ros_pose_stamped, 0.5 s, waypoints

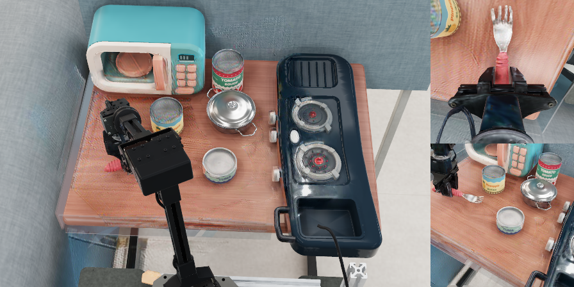R 277 155 40, 0 0 -100, -96 -29 0, 23. Camera -374 -77 1102, 55 6 -83, 11 -99 0
pose: {position: {x: 0.2765, y: 0.1553, z: 0.0402}, orientation: {x: 0.803, y: -0.596, z: 0.003, w: 0.000}}
gripper: {position: 0.0227}

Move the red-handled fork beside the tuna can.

pose: {position: {x: 0.2838, y: 0.1172, z: 0.0428}, orientation: {x: 0.872, y: -0.490, z: 0.004, w: -0.001}}
gripper: {position: 0.0000}
